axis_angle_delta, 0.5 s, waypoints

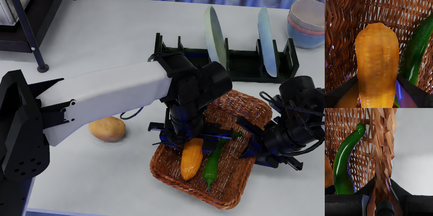R 244 -171 77, 4 48 -88, -33 -82 -47, 9. L 243 -57 89, -1 -18 -98, -14 -97 18, 41. Camera -111 -32 711, 59 7 -80, 11 -99 -1

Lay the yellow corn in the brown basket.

right position: 0.0 0.0 0.0; gripper: 0.0
left position: 0.0 0.1 -0.1; rotation: -0.06 1.00 -0.06 0.2; gripper: 5.8
